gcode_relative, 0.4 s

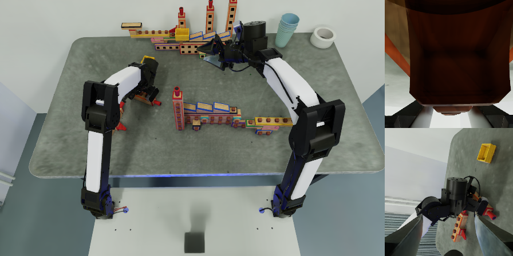R 458 -40 274, 36 87 -33, 16 -41 -90, 53. L 510 294 26, 31 65 -70, -90 44 1, 32. Camera -125 -9 823, 48 1 -88, -1 -100 -1

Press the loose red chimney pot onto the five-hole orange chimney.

T1 G91 G1 X0.0 Y0.0 Z0.0 A0.0 B0.0 C0.0 S54.1
T2 G91 G1 X0.0 Y-1.7 Z0.2 A0.4 B0.1 C-0.2 S53.5
